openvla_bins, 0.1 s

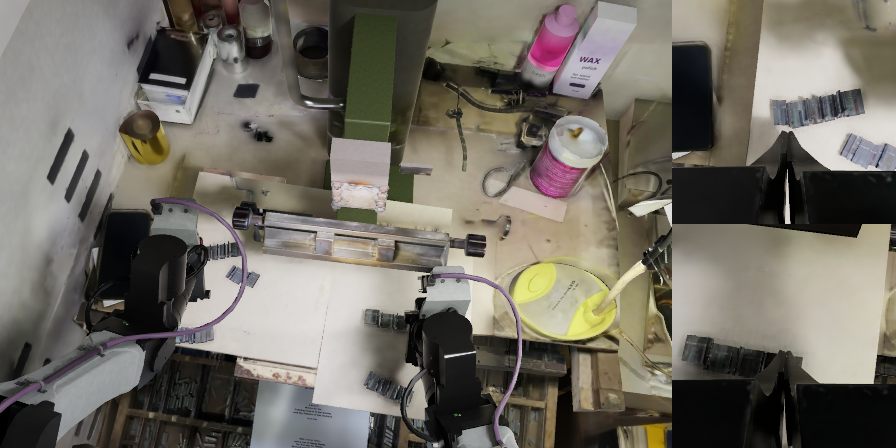R 130 142 905, -4 -53 85, 100 -2 3, 0. L -221 56 928, 2 -50 86, 100 5 1, 0. Camera 901, 2 -43 -90

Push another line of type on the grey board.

127 128 128 128 128 128 0 128 128 128 128 128 128 0
